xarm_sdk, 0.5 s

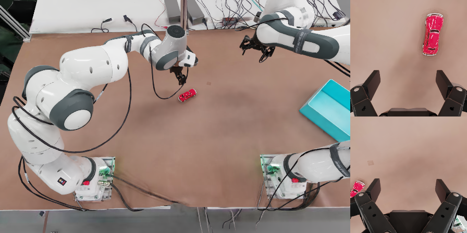R 516 -330 288, -3 -4 -100, -42 -90 5, 87. L 484 55 164, 3 2 -100, -85 -53 -4, 87. Camera -61 46 1030, 34 2 -94, -2 -100 -3
right.set_servo_cartesian([516.5, -330.2, 287.8, 177.3, 0.9, -25.1])
right.set_gripper_position(845)
left.set_servo_cartesian([484.0, 55.2, 163.8, -177.6, 0.0, -57.9])
left.set_gripper_position(847)

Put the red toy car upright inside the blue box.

right.set_servo_cartesian([499.6, -249.2, 245.3, 178.6, 0.9, -34.3])
left.set_servo_cartesian([473.1, 129.7, 224.9, -180.1, 0.1, -58.8])
left.set_gripper_position(850)
